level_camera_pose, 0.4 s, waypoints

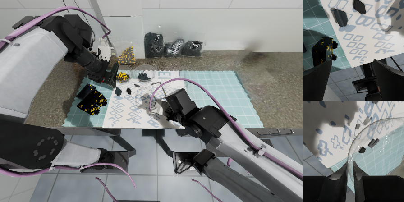R 146 450 161, -3 87 50, 26 -47 84, 9. L -224 360 282, 13 95 29, 93 -2 -36, 86. Camera 561, -1 89 45, 100 1 0
R537613290497587550526453584009 L444590320513595529593498464086

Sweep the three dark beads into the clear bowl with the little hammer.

R562617304506587548542454578000 L444589320512595530593499464087
